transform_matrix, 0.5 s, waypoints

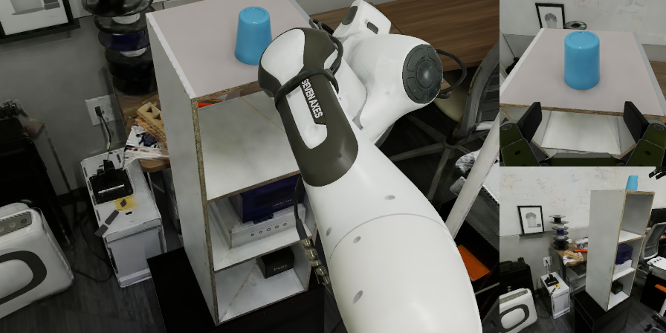R 550 -161 366, 85 13 -50, 15 -99 0, 88. Camera -146 148 942, 62 -22 -75, -33 -94 0
matrix: 0.496 0.154 0.854 0.550 0.077 -0.988 0.134 -0.161 0.865 0.000 -0.502 0.366; gripper: 0.088

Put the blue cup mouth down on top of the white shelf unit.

matrix: 0.496 0.160 0.853 0.549 0.082 -0.987 0.137 -0.161 0.864 0.002 -0.503 0.365
